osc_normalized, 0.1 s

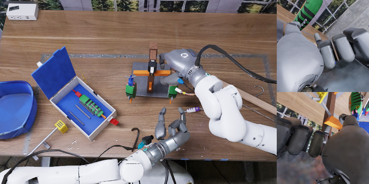R 509 -37 316, 13 17 -98, -99 6 -12, 28, tips -72 -142 226, -70 -178 227, -35 -148 128, -15 -150 123, 1 -156 118. L 431 -77 173, 99 0 14, 0 -100 1, 44, tips -61 143 222, -60 196 222, -27 155 120, -5 155 118, 13 161 109. Camera 53 51 1195, 40 -1 -92, -1 -100 0

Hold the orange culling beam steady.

[0.002, -0.002, -0.004, 0.000, -0.001, -0.010, 1.00, 0.032, -0.056, -0.021, 0.024, 0.056, -0.019, 0.000, 0.000, 0.000, 0.000, 0.000, 0.000, 0.000, 0.000, 0.000, 0.000, 0.000, 0.000, 0.000, 0.000, 0.000, 0.03, 0.000, 0.000, 0.000, 0.000, 0.000, 0.000, 0.000, 0.000, 0.000, 0.000, 0.000, 0.000, 0.000, 0.000, 0.000]
